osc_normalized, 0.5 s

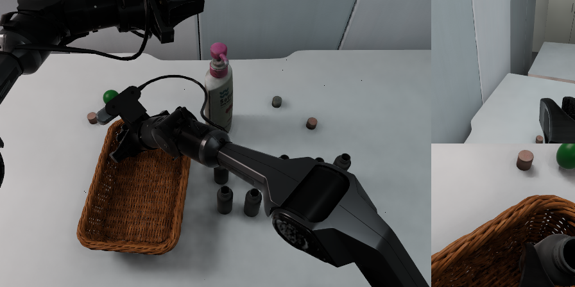R 427 196 80, 45 56 -70, 76 -65 -2, 30. L 486 39 363, 40 -90 -16, -91 -41 0, 9. Camera 3 2 696, 55 1 -84, 0 -100 -1

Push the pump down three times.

[-0.002, -0.001, 0.008, 0.000, 0.000, 0.000, 0.60, 0.000, 0.000, 0.000, 0.000, 0.000, 0.000, 0.83]
